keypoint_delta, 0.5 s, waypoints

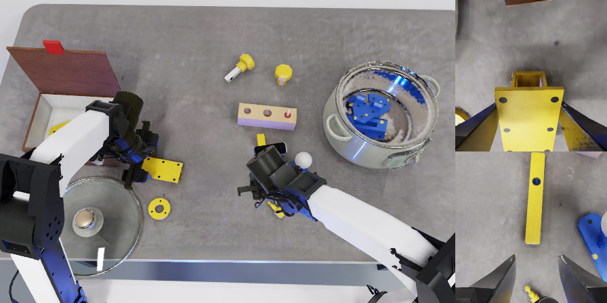R 108 808 294, -3 88 47, 99 -5 16, 37. L -177 855 342, 26 97 -5, 19 0 98, 52. Camera 882, 1 91 41, 100 -1 0

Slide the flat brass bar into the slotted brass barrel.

R498551519501495510493500502 L500500500492500460508500541
